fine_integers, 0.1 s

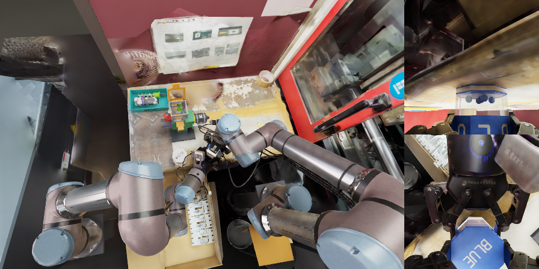R 294 -188 74, 0 0 -100, 68 74 0, 69. L 294 -188 28, 68 -62 -38, 67 74 0, 67. Camera 63 10 982, 32 -15 -94, -17 -98 10
29351,-18789,7365,11387,29272,65,6853,29392,-18764,2818,7248,18602,-4769,6743

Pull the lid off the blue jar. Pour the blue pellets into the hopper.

29373,-18789,7769,11411,29331,54,2792,29392,-18764,2818,7243,18588,-4781,2680
